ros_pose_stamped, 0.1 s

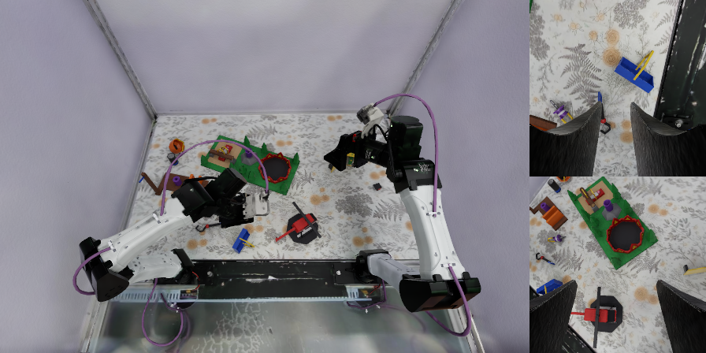R 284 -192 336, 67 62 -41, 56 -78 -26, 88. L 137 109 184, 13 -46 -88, -99 -9 -10, 30. Camera -170 14 965, 51 2 -86, 0 -100 -2
right_pose: {position: {x: 0.2841, y: -0.1917, z: 0.3360}, orientation: {x: -0.819, y: -0.188, z: -0.471, w: 0.270}}
right_gripper: {position: 0.0885}
left_pose: {position: {x: 0.1371, y: 0.1091, z: 0.1836}, orientation: {x: 0.706, y: -0.663, z: 0.211, w: 0.131}}
left_gripper: {position: 0.0303}

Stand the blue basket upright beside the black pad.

left_pose: {position: {x: 0.1292, y: 0.1062, z: 0.1753}, orientation: {x: 0.659, y: -0.732, z: 0.158, w: 0.076}}
left_gripper: {position: 0.0300}
